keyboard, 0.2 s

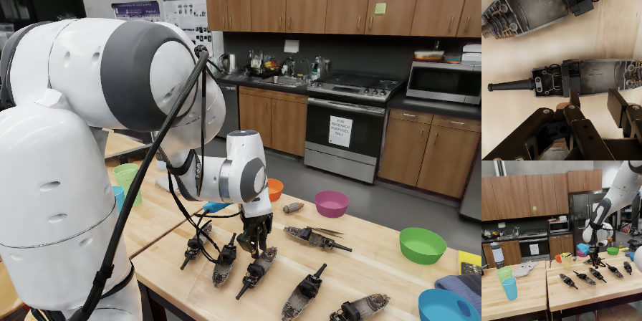R 22 595 676, 8 100 -1, 59 -4 81, 35. Camera 676, -2 43 90, 100 4 0

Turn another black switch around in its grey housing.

> d13 w10 i2 e8 x1
